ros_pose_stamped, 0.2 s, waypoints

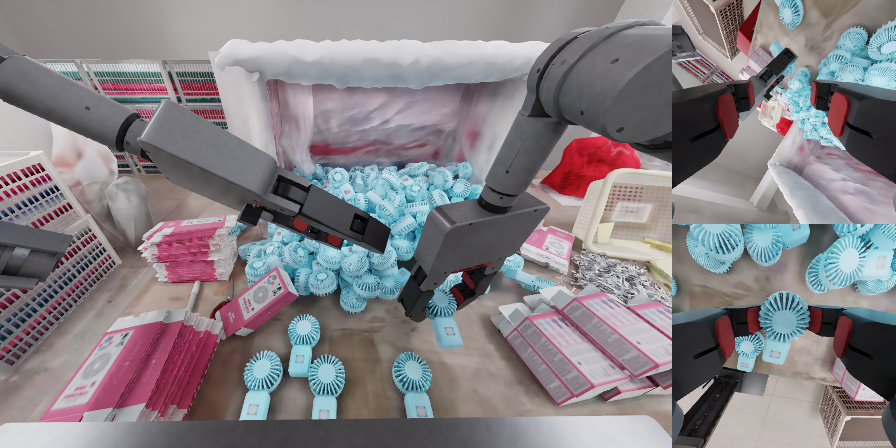R 438 -229 105, 11 -1 -99, 25 -97 3, 51. L 432 -37 310, 11 -82 -57, 72 46 -52, 106. Base. Head 0 35. Camera 129 -2 556, 81 -1 -58, -1 -100 0
right_pose: {position: {x: 0.4382, y: -0.2290, z: 0.1048}, orientation: {x: 0.990, y: 0.129, z: 0.053, w: 0.010}}
right_gripper: {position: 0.0508}
left_pose: {position: {x: 0.4315, y: -0.0370, z: 0.3099}, orientation: {x: 0.327, y: 0.823, z: -0.405, w: 0.229}}
left_gripper: {position: 0.1060}
base: {forward: 0.0000, left: 0.0000, turn_left: 0.000}
head: {pan: 0.000, tilt: 0.611}

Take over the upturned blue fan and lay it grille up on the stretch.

right_pose: {position: {x: 0.4394, y: -0.2297, z: 0.0696}, orientation: {x: 0.987, y: 0.116, z: 0.104, w: 0.051}}
right_gripper: {position: 0.0403}
left_pose: {position: {x: 0.4315, y: -0.0369, z: 0.3100}, orientation: {x: 0.329, y: 0.819, z: -0.411, w: 0.228}}
head: {pan: 0.000, tilt: 0.609}
